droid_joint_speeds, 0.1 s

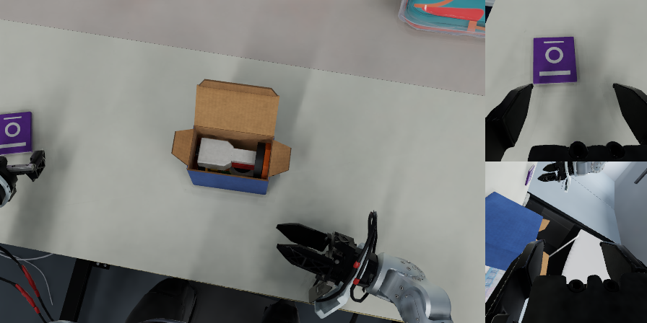R joints -20 -63 30 -5 -86 -34 -57, 210 -60 131, 7 99 10, -53 -5 85, 58. L joints 30 73 31 -8 -87 39 14, 225 389 54, 65 22 -73, 34 -94 3, 81. Camera 115 -26 899, 24 7 -97, 28 -96 0

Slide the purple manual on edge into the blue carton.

[0.00, 0.00, 0.00, 0.00, 0.00, 0.00, 0.00, 0.29, 0.00, -0.03, -0.01, 0.05, -0.01, 0.01, 0.07, 0.01]
